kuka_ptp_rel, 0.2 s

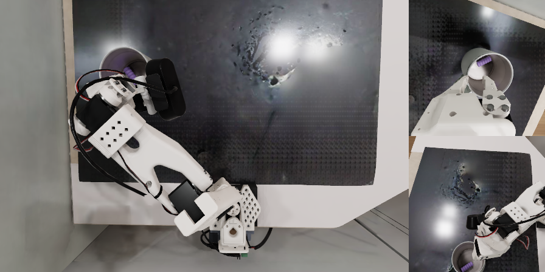R joints -42 19 -31 88 -25, 202 176 120, 18 17 -97, 95 23 21, 21. Camera 163 21 544, -8 6 -100, -1 -100 -6

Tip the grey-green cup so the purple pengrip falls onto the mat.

PTP_REL {A1 -0.27, A2 4.18, A3 -1.22, A4 0.57, A5 -7.65}
GRIP(22.3)
